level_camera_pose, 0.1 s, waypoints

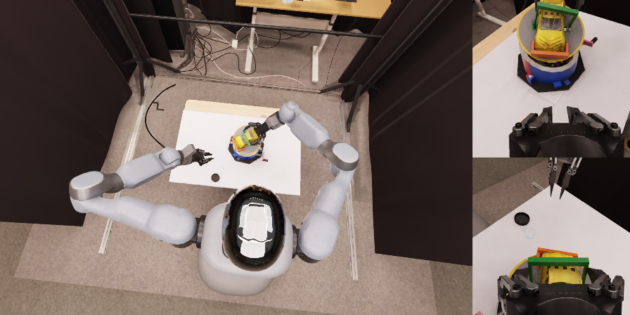R 75 1211 512, -65 75 -15, -47 -24 85, 88. L -119 1239 414, 57 77 28, 44 0 -90, 23. Camera 1400, 1 95 31, 100 -1 0
R519803378435575485453476585088 L470810354557577528544500410023

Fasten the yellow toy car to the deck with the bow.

R519804378436576484454480587072 L470810354557577528543501410024
